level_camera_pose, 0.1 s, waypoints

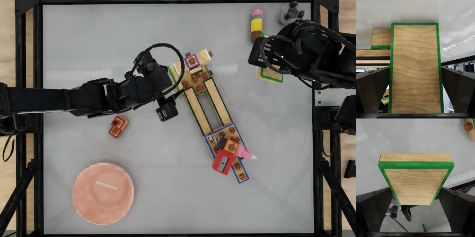R 241 592 162, -16 92 35, -95 -24 19, 63. L -11 649 114, 74 57 35, -42 -1 91, 63. Camera 716, -1 100 1, 100 1 0
R560648290484592535405476519063 L497662279574557535458499591063

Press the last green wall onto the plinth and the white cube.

R557635288476594524411468533023 L497662278574557535458499591022
